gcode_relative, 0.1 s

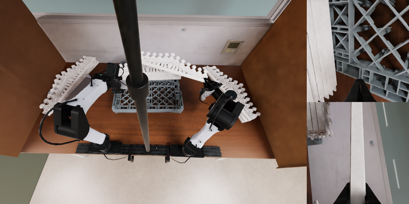R 398 -351 232, 84 53 8, 0 -14 99, 13. L 363 183 176, 51 -7 -86, -86 -8 -50, 0. Camera -145 -47 863, 50 2 -86, 5 -100 0

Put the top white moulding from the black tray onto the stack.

T1 G91 G1 X7.4 Y12.2 Z-0.8 A-0.5 B0.2 C1.7 S0.0
